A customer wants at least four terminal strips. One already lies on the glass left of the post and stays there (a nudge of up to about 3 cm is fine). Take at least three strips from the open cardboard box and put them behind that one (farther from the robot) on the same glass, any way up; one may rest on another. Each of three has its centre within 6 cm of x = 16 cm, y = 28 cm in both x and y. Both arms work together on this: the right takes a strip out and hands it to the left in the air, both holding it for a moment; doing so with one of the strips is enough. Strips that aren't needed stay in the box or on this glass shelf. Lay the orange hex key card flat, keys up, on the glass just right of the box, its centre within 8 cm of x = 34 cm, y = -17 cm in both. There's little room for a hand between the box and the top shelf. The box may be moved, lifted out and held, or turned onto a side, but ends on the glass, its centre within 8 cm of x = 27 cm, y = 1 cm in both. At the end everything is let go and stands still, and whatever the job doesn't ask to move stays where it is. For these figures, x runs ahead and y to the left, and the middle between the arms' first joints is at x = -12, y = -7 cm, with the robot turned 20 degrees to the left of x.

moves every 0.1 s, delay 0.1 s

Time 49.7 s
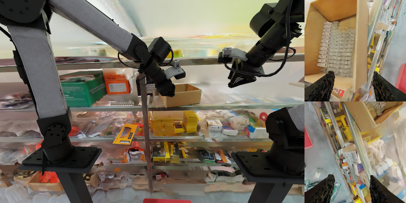C522 R574530363479582554539456581049 L520544383551570550526542413054

R499500495497499500500 L514487494499507493500
R499499495497499500500 L513487495499506493500
R499499495497499500500 L511489496500505494500
R499499495497499500500 L509490497500503495500
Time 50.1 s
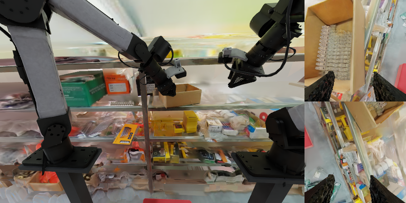C522 R574530363479582554539456581049 L521543383554570547524541412054

R499499495497499500500 L507491499501502495500
R499499495497499500500 L507491499501502495500
R499499495497499500500 L507491500501502496500
R499499495497499500500 L507491500501501496500
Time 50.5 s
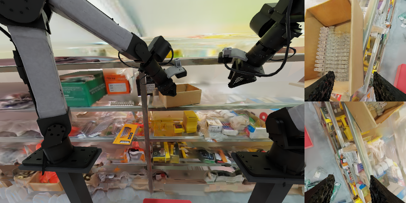C522 R574530363479582554539457581049 L522543382555570546523540411054

R499500496 L506491500501501496500
R499502497 L506492500501501496500
R499502498 L505493500501501496500
L505493500501501496500
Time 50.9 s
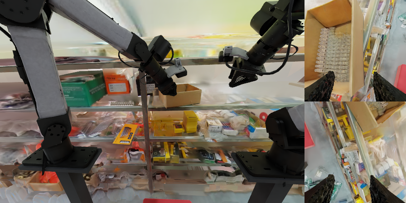C522 R573530362479583552538458582049 L522542382555570546523540411054

L505493500501501496500
L505493500501501496500
L505493500501501496500
L505493500501501496500
L504495499
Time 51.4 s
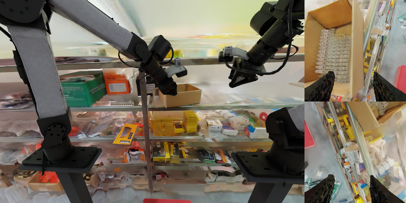C522 R573530362479583552538458582049 L523542382557569546523540411054

L502496499
L501498499
L500498499
L500498499
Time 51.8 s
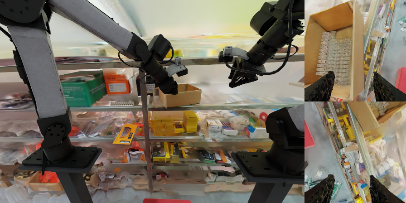C522 R573530362479583552538458582049 L524541382558568546523540411054

R501499500 L503503502
R501499499 L506507505500501500500
R503498497499499500500 L512514510500502500500
R505497496498499500500 L517522513
R505496494497498500505 L519523513500502500484
R506496493496498501505 L519519511501502499484
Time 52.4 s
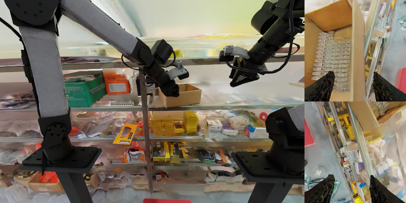C522 R574529361479583552536457583050 L526546385558569545522539411050

R505497491496498501505 L517512506501502498473
R504498491496497502500 L515508503501501497481
R503498490496497502500 L512506496501501498481
R503498490495497502500 L510506491501501498490
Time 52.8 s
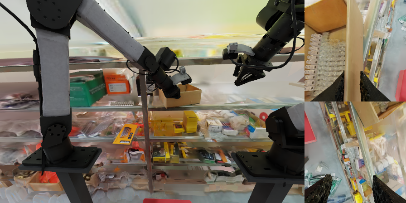C522 R576527360480585550534459584055 L530551387558568544522539411020

R502498490495497502500 L509508487500501499493
R502498490495497502500 L509511483500501500495
R503498490495497502505 L509512482500501500495
R503498490495497503505 L507512484
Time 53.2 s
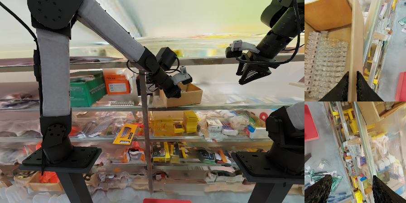C522 R579526358481587546532461587057 L531551386559567545523539411010

R503498489495497503505 L504512488500501501490
R502498489495497503500 L503512489500501501491
R501497489496497503500 L503511492501501501495
R501498489496497503500 L500509496
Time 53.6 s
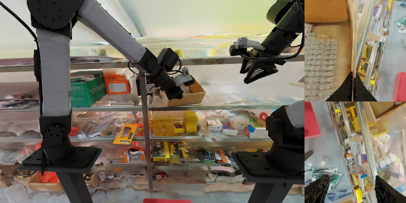C522 R581524357481588543530463588062 L533552384560567543521538410003

R501498489495497503500 L500502494
R501498489495497503500 L500495492
R501498489495497503505 L500485489
R501498488495498503505 L500476486
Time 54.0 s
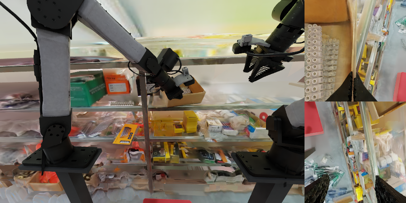C522 R583523355481590540527465590063 L533552384560567543522538410003

R501498488495498503500 L500469484
R501497488495498504500 L500463485
R501498488495498504500 L501466489504499499498
R500498488495498504500 L502469494505499498498
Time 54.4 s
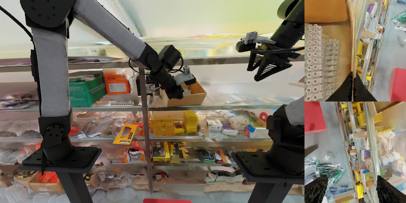C522 R586522353482591537525468591066 L532550379557571540519536409003

R497499489495498504500 L502471495507498498498
R496500491496498504500 L502473494508499498498
R496501492497499504500 L501474490509499499498
R496501493497500504500 L500476489510500500498
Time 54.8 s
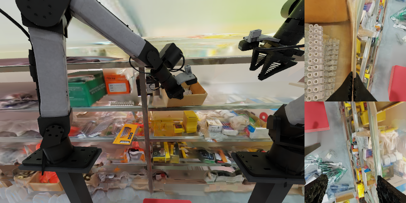C522 R587521352481592534523470593066 L532550377556573540517537409003

R496501494497501504500 L498478489511499500498
R496501495498501505500 L497477492512499500498
R496502495498501505500 L495478495513498500498
R496502495498501505500 L495478496513498500498
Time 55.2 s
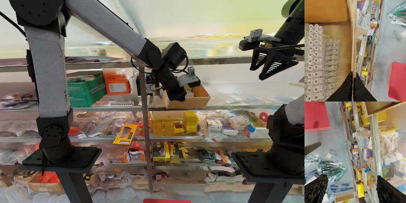C522 R587521352481592534522471593066 L532550371554574539513539409003

R495502495498501505500 L494480495513498501498
R495502495497501505500 L494480495513498501498
R495502495497501505500 L494480495513498501498
R495502495497501505500 L494480495513498501498
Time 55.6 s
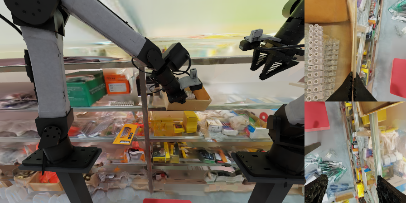C522 R587521352481592534522470593066 L532551368552575541510542410003

R495501495498501505500 L493480495513498501498
R495501495498501505500 L493480495513498501498
R495501495498501505500 L493481496513498501498
R495501495498502505500 L493481496513498501498
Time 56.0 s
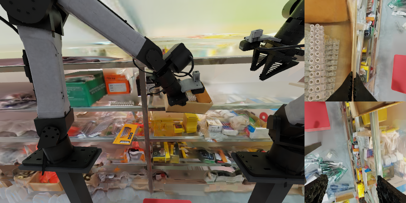C522 R587521352481592533522471593066 L531552363550576542505546411003

R495501495498502505500 L492482496513497501498
R495501495498502505500 L492482496513497501498
R495501495498502505500 L492482496513497501498
R495501495498502505500 L491482497513497501498
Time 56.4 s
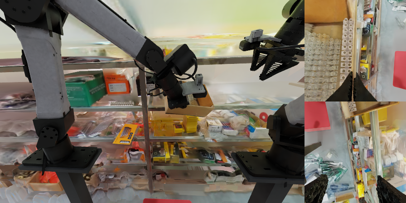C522 R587521351481592533522471593066 L530553359548576544501550413003

R495501496498501504500 L491482497513497501498
R496501497499501503500 L491482497513497501498
R497501498 L491482496515497502498
R498501499 L490482496517497502498
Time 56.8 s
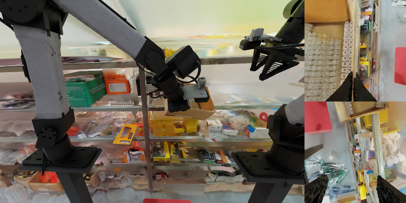C522 R586521351478592532523473593066 L530554354546576546497553415003

L490481495521497504498
L489481495524497505498
L489480498524496505498
R499501499 L489482503523495504498
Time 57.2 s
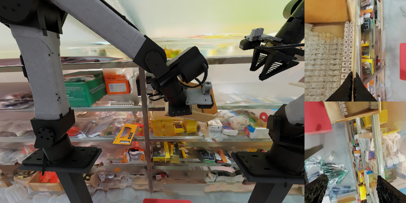C522 R586521351478592533523473593066 L529554349544574551492560420003

L489485508516495501498
L490487512511495499498
L490490510503496495498
R500501499 L493489506497497490498
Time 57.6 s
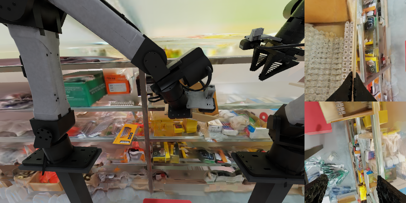C522 R586521351478592533523473593066 L529553347543571556489566426003

R500501499 L496486503491499485498
L501481501486500480498
R493503500499500499500 L506478499484500477498
R486504502498500497500 L509479496482500476498
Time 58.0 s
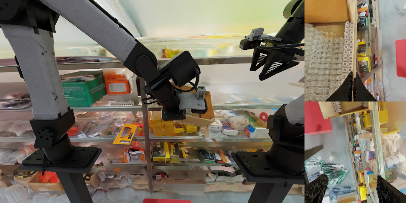C522 R586521351478592533524473593066 L525556346546576546490557418003

R474507504497500493500 L511481494483501477498
R468510508497501489500 L511481494484501478498
R476510510498505488500 L512479495488501480498
R480510516500510486500 L513476497491500482498
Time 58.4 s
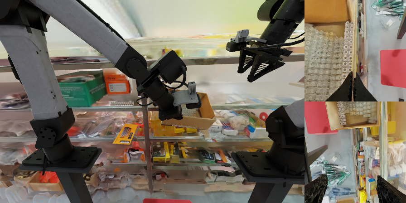C522 R573522349477594525513477597066 L524558344555577531494540409003

R479511519501512484500 L514474498494499483498
R478512520501510485500 L513474500496499484498
R480513522503512484500 L511475502499498486498
R483512523505513485500 L510476503500498487498
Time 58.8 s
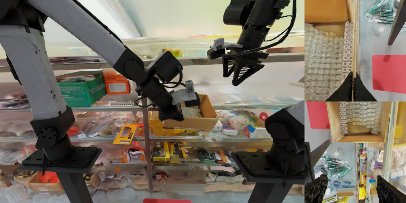C522 R563526349489597520510482598066 L525558343560577523495532405003

R482508521507511487500 L510475504501498488498
R485506520509510489500 L510475505502497488498
R488503519509509491500 L510475505503497489498
R489501519510507492500 L510475505503497489498
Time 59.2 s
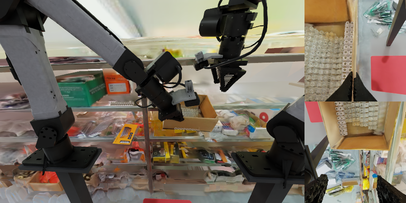C522 R557531350503599517514483598066 L525558343561576522496531405003

R490499518509506494500 L510475505503497489498
R490498518509504495500 L510475505503497489498
R492497517509503496500 L510475505503498489498
R491497516509502496500 L510475505503498489498
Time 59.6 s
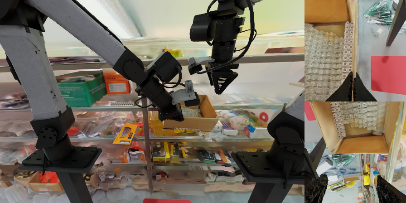C522 R554533351509598517517481597066 L525558343561576522496531405003

R490497516508501495500 L510475505503498489498
R489498516508501495500 L510475505503497489498
R492498515508501496500 L510475505503497489498
R496497513508501497500 L509477505503498490498
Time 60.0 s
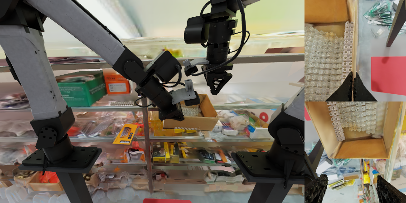C522 R552533352512598518518480596066 L525557343562575522496531405003

R497495513508500498500 L508481504502498491498
R497495513508499498500 L507484504502498492498
R497495513508499498500 L507484504502498492498
R497495513508499498500 L507484504502498492498
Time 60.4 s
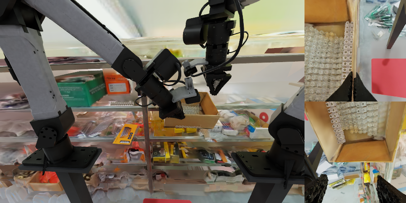C522 R552534352513598518519480596066 L525556343563574523497531405003

R497495513508499498500 L507484504502498492498
R496495513508499498500 L506484504502498492498
R496495513508499499500 L506485504502498493498
R497496512506499499500 L505487504502498494498
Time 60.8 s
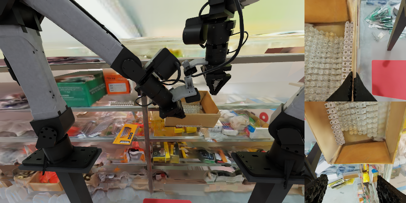C522 R552533353513597519518478596066 L526555343564573523498532405003

R497496511506500499500 L505489503502498495498
R498496510505500499500 L504489503502498495498
R498496510505500499500 L504489503502498495498
R498497510505499499500 L504489503502498495498
R498497510505499499500 L504489503502498495498
R498497509505499499500 L504489503502498495498
R498497509505499499500 L504490503502499496498
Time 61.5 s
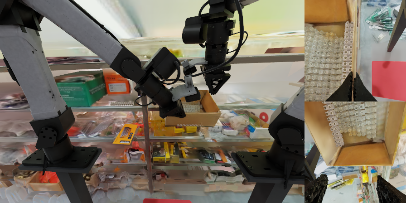C522 R551533353513597520518478596066 L526554343565572523498532405003

R498497509505499499500 L504493503502499497498
R498497509505499499500 L502496503
R498497509505499499500 L501498502
R498497508504499499500 L500499502
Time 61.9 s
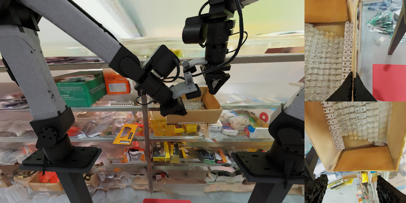C522 R551533353513597521518477596066 L527552343567570524500532405003

R498498506503500499500 L500499503
R499499504 L500499503
R499500502 L500499503
L501499502
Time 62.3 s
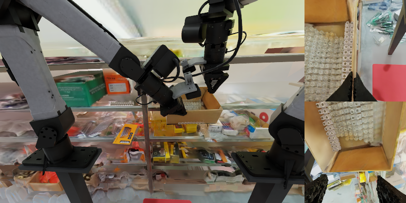C522 R551532355513596524518474595066 L527552343568570524500532405003

L500499502
L500499502
R499504503501500500506 L500499502
R499507504501500501506 L500499502
R500516508501500502507 L500499502
R501525510500501503505 L500499502
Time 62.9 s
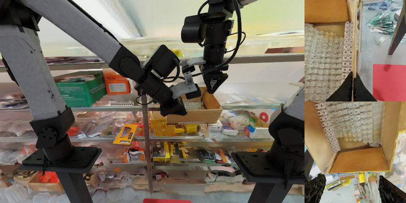C522 R550533356513596525518473594073 L527552343567570524500532405003

R502533510501499501508
R502533511501498500506
R500525509
R501521510503496497500
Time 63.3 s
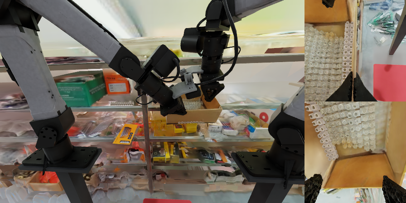C522 R550541358512596526519472594081 L527552344567570525501533406003

R503520509504495494500
R506521507504495492500
R506517505503496493500
R504514504504494493500
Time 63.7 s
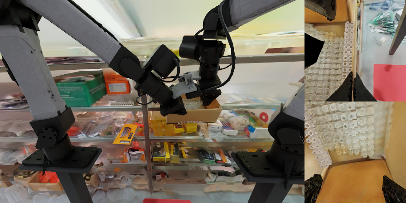C522 R550545361515594531516467593081 L527552344567570525501533406003

R504514503504493492500
R505515503504492491500
R506514503503493491500
R506513503503493491500
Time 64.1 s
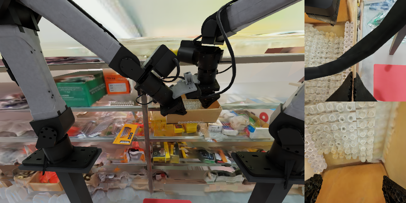C522 R550547363517592536510462592081 L527552344567570525501533406003

R506513503503493491500
R506511501502494493500
R506509499501496495500
R506507499500497496500
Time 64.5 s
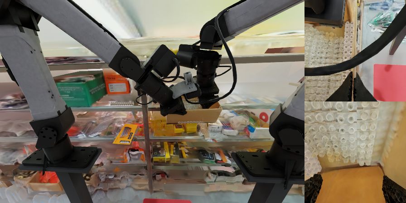C522 R550549364520589541504458591081 L527552344567570525501533406003

R506507497499498496500
R506507497499498496500
R506507496498498496500
R506507496498498496500
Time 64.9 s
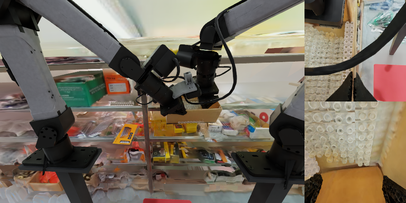C522 R550549365521589542503457590081 L527552344567569525501533406003

R506507496498498497500
R506507496498498497500
R506507496498498497500
R506507496498498497500
R506507496498498497500
R505506497499498497500
R503503498
hold
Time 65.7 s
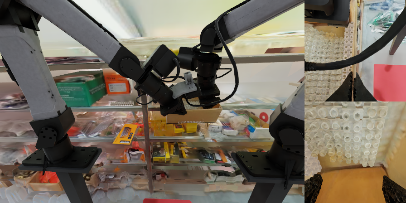C522 R552551364522589541500458591081 L527552344567569525501533406003

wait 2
R501501500
R500502501
R500505503
R499506504502500501500
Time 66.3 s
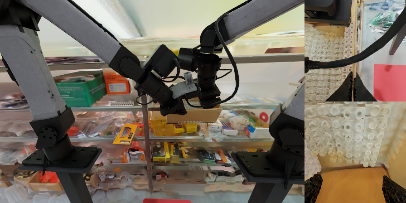C522 R552551364522588541500458591081 L527552344567569525501533406003

R500510505
R500512507502500501500
R499512508
R499512508501499501500
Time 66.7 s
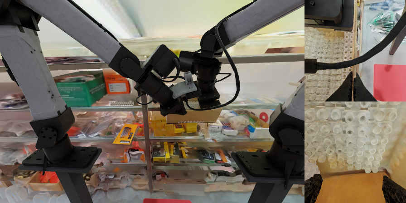C522 R552554364521588542499457590081 L527552344567569525501533406003

R500510507
R501508505
R502506504
R502504503
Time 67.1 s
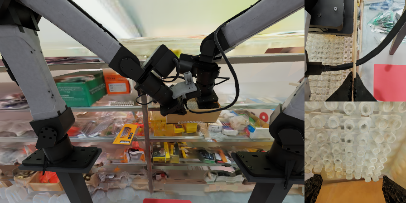C522 R551556366520588544497456590081 L527552344567570525501533406003

R501504502499501503500
R499504502498500505500
R495504502496498510496
R489502501495495515500
